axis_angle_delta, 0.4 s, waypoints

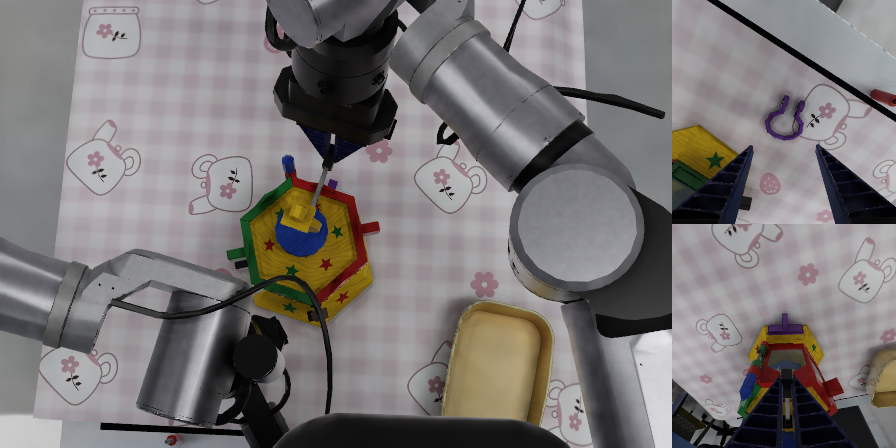R 416 27 165, -14 5 -99, -30 -95 0, 11. L 190 132 55, -7 -1 -100, -50 87 2, 64. Camera 162 15 968, 21 1 -98, 3 -100 0

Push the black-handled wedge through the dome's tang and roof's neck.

right position: -1.1 0.3 0.0; rotation: -0.55 -0.07 0.84 0.5; gripper: 0.0
left position: 0.0 0.0 0.0; rotation: -0.19 0.24 -0.95 0.1; gripper: 6.5
